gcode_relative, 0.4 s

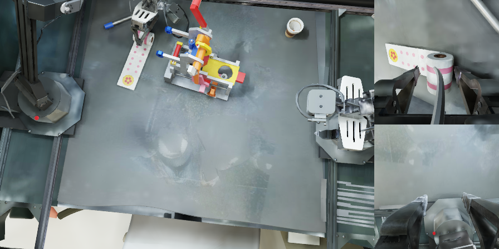R -33 -281 245, -1 26 -97, 100 -1 -1, 48. L 249 205 28, -49 11 -86, 84 -19 -51, 56. Camera -196 22 919, 19 1 -98, 9 -100 1

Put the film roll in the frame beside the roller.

T1 G91 G1 X-0.2 Y0.0 Z0.0 A0.0 B-0.2 C0.0 S49.1
T2 G91 G1 X-0.1 Y0.2 Z0.0 A0.0 B0.2 C-0.1 S13.8
